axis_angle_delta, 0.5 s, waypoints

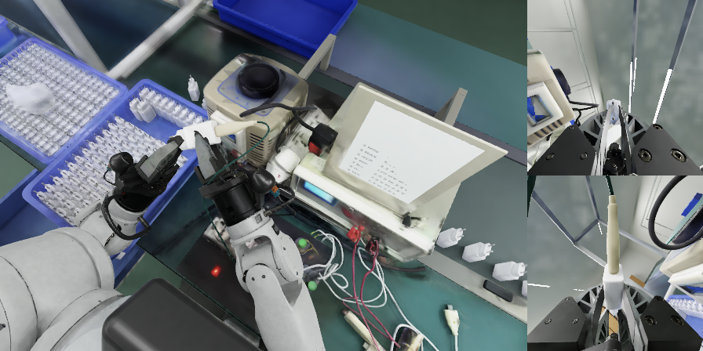R 290 222 355, 43 82 38, 61 6 -79, 24. L 264 255 338, 76 -33 56, -61 -6 79, 14. Camera 120 -14 763, 36 23 -91, 54 -84 0

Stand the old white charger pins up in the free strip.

right position: 0.0 0.0 0.0; gripper: 3.8
left position: 0.0 -0.2 0.0; rotation: 0.72 -0.30 -0.63 0.2; gripper: 0.0
